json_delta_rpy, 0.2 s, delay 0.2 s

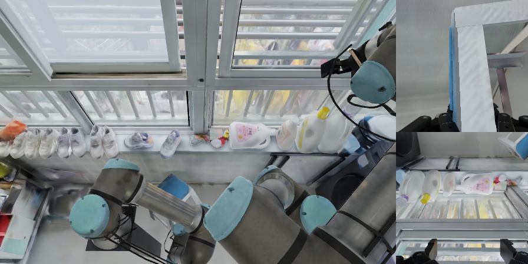R 375 -414 1416, 49 -2 -87, 1 100 -2, 87. L 260 178 335, 80 46 -40, -34 -20 -92, 49. Camera -154 15 1919, 53 1 -85, 0 -100 0

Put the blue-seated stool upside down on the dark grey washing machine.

{"left": {"position": {"x": 4.8, "y": 2.5, "z": 10.7}, "rotation": {"roll": -1.7, "pitch": 2.9, "yaw": 0.0}, "grip": 0.12}}
